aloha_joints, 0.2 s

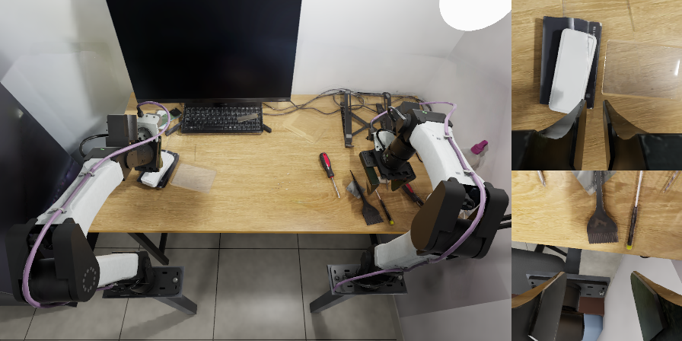R joints -11 85 70 -72 -2 -19, 224 -357 129, 5 3 -100, 15 -99 -2, 69. L joints 0 72 48 -26 7 8, 318 296 120, 65 -12 -75, -18 -98 1, 18. Camera -150 19 828, 53 -2 -85, -2 -100 2
[0.001, 1.252, 0.845, -0.453, 0.123, 0.136, 0.20, -0.184, 1.485, 1.220, -1.255, -0.032, -0.328, 0.80]

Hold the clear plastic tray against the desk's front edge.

[-0.034, 1.278, 0.692, -0.098, 0.160, 0.122, 0.19, -0.175, 1.545, 1.107, -1.178, 0.018, -0.380, 0.79]
